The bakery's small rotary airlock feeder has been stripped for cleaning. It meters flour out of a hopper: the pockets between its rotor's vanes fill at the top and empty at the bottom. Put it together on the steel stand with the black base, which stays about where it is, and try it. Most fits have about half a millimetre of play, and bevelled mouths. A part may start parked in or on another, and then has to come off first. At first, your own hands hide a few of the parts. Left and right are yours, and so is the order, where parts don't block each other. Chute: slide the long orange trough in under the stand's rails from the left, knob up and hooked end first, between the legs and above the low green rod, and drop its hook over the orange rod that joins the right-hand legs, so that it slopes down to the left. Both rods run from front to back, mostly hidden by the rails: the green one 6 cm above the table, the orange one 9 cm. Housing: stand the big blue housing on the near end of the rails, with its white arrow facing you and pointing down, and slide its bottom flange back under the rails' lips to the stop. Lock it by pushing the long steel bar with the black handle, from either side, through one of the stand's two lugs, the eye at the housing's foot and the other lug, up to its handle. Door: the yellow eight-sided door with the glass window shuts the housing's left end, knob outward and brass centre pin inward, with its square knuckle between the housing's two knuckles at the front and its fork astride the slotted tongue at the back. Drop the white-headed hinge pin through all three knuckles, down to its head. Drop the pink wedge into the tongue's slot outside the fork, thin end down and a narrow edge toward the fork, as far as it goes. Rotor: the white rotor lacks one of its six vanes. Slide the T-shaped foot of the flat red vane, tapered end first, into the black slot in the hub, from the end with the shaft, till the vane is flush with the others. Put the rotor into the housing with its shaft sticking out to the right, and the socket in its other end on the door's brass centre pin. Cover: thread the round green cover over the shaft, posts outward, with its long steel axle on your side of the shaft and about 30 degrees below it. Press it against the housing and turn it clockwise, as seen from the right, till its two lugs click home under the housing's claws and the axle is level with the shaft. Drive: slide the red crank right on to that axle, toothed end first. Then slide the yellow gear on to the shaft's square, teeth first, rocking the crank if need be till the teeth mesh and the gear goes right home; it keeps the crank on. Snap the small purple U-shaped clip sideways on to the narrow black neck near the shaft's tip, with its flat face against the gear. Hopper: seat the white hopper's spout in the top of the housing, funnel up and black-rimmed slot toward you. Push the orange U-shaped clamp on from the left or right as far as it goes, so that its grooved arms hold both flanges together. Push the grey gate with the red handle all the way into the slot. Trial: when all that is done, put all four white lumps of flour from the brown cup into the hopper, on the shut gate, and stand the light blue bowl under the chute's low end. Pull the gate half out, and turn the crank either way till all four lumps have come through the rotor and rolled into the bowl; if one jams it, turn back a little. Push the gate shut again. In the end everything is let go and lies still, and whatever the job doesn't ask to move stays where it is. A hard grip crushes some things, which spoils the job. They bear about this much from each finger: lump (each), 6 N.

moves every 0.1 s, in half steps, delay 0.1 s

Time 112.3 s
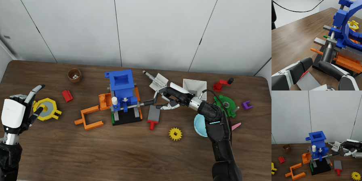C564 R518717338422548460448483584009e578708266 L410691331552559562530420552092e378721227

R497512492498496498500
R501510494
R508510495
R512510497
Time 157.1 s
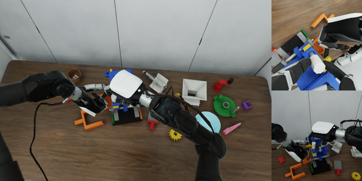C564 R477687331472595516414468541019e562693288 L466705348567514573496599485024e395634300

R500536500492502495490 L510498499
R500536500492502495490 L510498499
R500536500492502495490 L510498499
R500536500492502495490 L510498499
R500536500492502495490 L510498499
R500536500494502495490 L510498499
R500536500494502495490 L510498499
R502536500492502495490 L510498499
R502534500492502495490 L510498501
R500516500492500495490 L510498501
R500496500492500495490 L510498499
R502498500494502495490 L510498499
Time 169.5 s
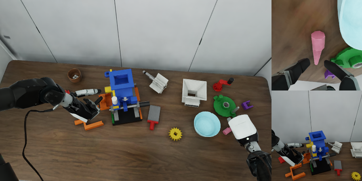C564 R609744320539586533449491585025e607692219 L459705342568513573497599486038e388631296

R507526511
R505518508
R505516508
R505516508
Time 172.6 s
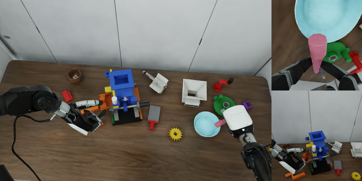C564 R594728325528591532453484587013e609687222 L464701326571514569515593465038e382633292

R422468523503496512492 L517492464478500482500
R421468521503496510492 L519492466478502482500
R421470519503494510492 L521492468480504482500e484544497
R421468517503492510492e479534532 L522494470481502484500e482554498
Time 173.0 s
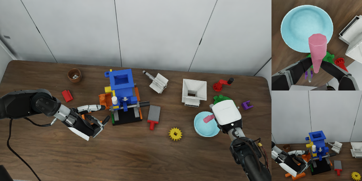C564 R580723328522592532452482586013e607691227 L468698320574514566526585453038e379638291

R423468515503494510492e477538532 L522494474478500482500
R423468513503494510492 L520496474478500482500
R421464511505492510492 L520498476481502484500
R422464509505492508492 L522498480481502484500e494558501
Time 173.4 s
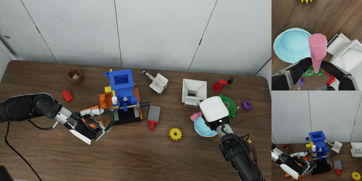C564 R566719329514594532449480584013e604696233 L472696315576514564535574443038e377646291

R422466509503492508492e467538541 L525498482479502484500e494568501
R422468507503490508492e461542541 L523500486476498482500
R422464507505490510492 L521502486478498482500
R424462504505490508492 L519502486481498484500
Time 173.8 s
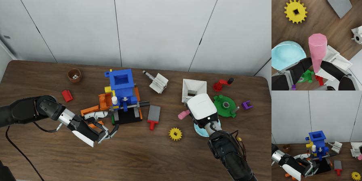C564 R551714329508595531446478581013e598702241 L476695311578513561543561433038e376655292

R424464502505492508492 L519502490479498484500e502566496
R424464502507490507492e448538547 L519502492478498482500e501576494
R422466501507490507492e442544547 L518504494478498482500
R420464501507490509492 L516508495478498482500
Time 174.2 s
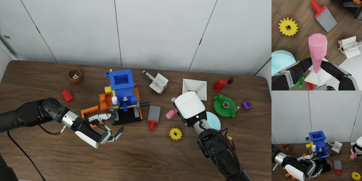C564 R537709329502595533442475577013e592706248 L480694309579512560549547427038e377665291

R422462501507490509492 L516502497478498482500e507568489
R424464502507490507492 L516504497479498484500e507574485
R422468503507490507492e438524547 L514506499476496482500
R422468503507490509492e431528544 L512508499476494482500
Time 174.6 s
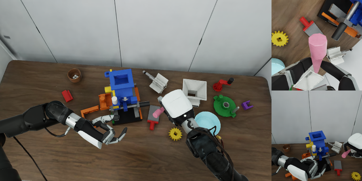C564 R524704328496594535438470573013e583710257 L483694309579510560555530422038e378676290

R420468501507488511492 L512508499479496484500
R452476504507494507492 L508504499487498489500e508556481
R480486504 L508504503485496485500e512572475
R496494502 L511506507474492478500
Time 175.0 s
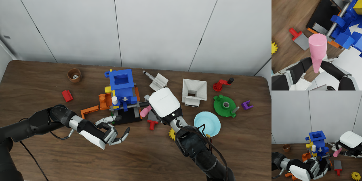C564 R512699328489592538435465567013e574714263 L485694309579509560559516421038e381686288

R498496504 L515512507470492474500
R498496504 L515514507470492474500
R500498504 L517510511470490474500e537590459
Re488508501 L517512513472490474500e542596450
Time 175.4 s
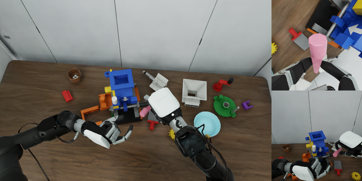C564 R512699328489592538435464568013e573714263 L488695310577508563564491423038e385698284

Re488508501 L519510514469490470500
L523512514470490472500
L517508509481494484500
L515504507487496489500e536544471
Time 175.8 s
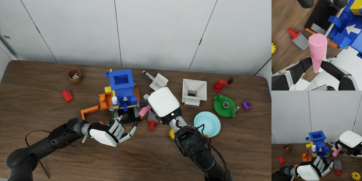C564 R511698328488592538436463567013e572715263 L493696312575506566564468430038e393712277

L513500511489496489500e538544471
L513502509489496489500
L514504505491498491500
L514502505491498493500
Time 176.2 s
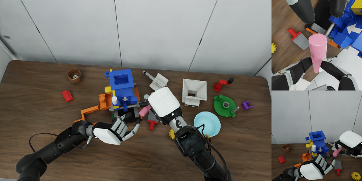C564 R511699328489592538436464568013e572715263 L495696314574505567563458434038e399719273

L514500505491498493500e531526481
L510500505491498493500e530526477
L504504504494498497500
L500506502
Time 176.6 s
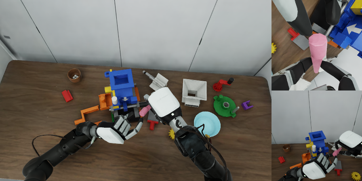C564 R511699328489592538436464568013e572715263 L497695315573505568562453437038e404722271

L500504500
L500504500
L500504500
hold
hold
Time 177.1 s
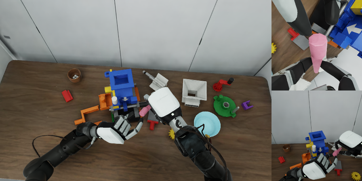C564 R511699328489592538436464567013e572715263 L497696315573505568562452438038e404723270

hold
L511500509
L521498516500500498500
L525498516
L517494509
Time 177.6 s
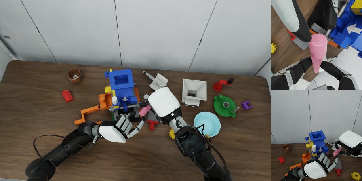C564 R511699328489592538436464567013e572715263 L499697317573507569562451439038e406723271

L513494507
L513496509
L515494509
L510494505e520504502
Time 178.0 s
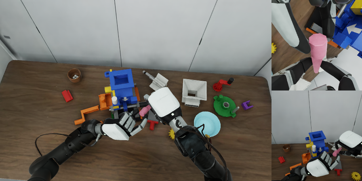C564 R511699328489592538436464568013e572715263 L502697319573506568562451439038e409723273

L510494505e520504502
L509494509
L509498509
L506498505500502500495
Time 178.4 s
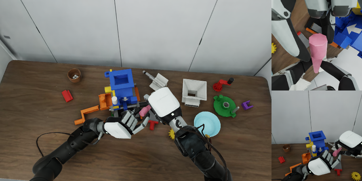C564 R511699328489592538436464568013e572715263 L504697320573506569562451439038e412723273

L504496502502502498495
L502494500502502498495
L502494500500502498495
L500494500502500500495
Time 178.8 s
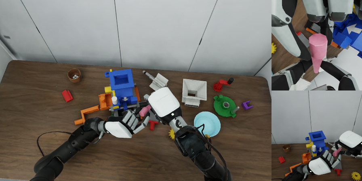C564 R511699328489592538436464568013e572715263 L504697321573506568562451438032e413723274

L500496500502500500495
L500496500500500498495
L500498500500500500495
L500498500500500500495
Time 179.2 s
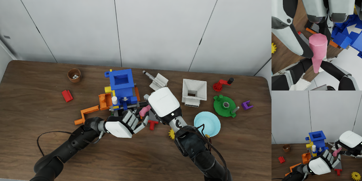C564 R511699328489592538436464567013e572715263 L504697321573506568561451438023e413723274

L500498500500500500495
L500498500500500500495
L500498500500500500495
L500500500500500500495
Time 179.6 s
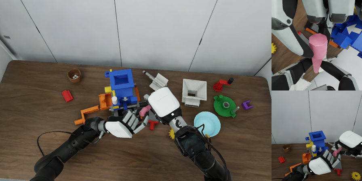C564 R511699328489592538436464567013e572715263 L505696321573506568561451438021e413723274

L500500500500500500509
hold
hold
hold
